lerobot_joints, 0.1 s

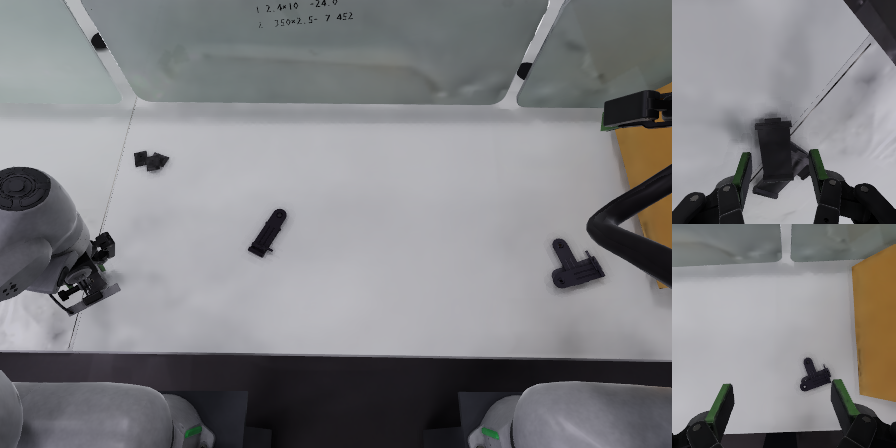R joints -4 -62 -8 -160 -3 126 -5, 351 -365 404, 48 1 -88, -1 -100 -1, 90. L joints 1 2 36 -165 69 169 112, 284 488 39, 1 26 -97, -63 76 19, 58. Camera 3 2 849, 43 1 -90, 0 -100 -1
{"right_j1.pos": -3.8, "right_j2.pos": -62.1, "right_j3.pos": -7.6, "right_j4.pos": -159.8, "right_j5.pos": -2.7, "right_j6.pos": 126.2, "right_j7.pos": -5.2, "right_grip.pos": 99, "left_j1.pos": 0.7, "left_j2.pos": 1.8, "left_j3.pos": 36.4, "left_j4.pos": -165.2, "left_j5.pos": 69.3, "left_j6.pos": 169.0, "left_j7.pos": 112.3, "left_grip.pos": 64}

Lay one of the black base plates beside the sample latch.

{"right_j1.pos": -3.8, "right_j2.pos": -62.1, "right_j3.pos": -7.6, "right_j4.pos": -159.8, "right_j5.pos": -2.7, "right_j6.pos": 126.2, "right_j7.pos": -5.2, "right_grip.pos": 99, "left_j1.pos": 0.7, "left_j2.pos": 7.2, "left_j3.pos": 36.9, "left_j4.pos": -163.3, "left_j5.pos": 75.4, "left_j6.pos": 173.3, "left_j7.pos": 104.6, "left_grip.pos": 54}
